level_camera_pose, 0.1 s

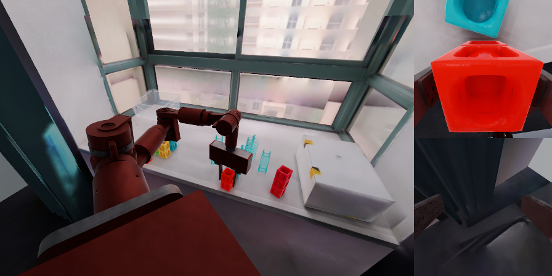R 690 688 -109, 65 65 40, 52 0 -85, 94. L 91 548 503, 1 100 0, 83 -1 -56, 60. Base. Head 58 33. Camera 589, 0 55 84, 100 0 0
R673672223565565540552500415094 L523637376501600500583499444060 B500500500 E500500

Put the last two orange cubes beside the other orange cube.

L523638375501600500583499444035 E499500
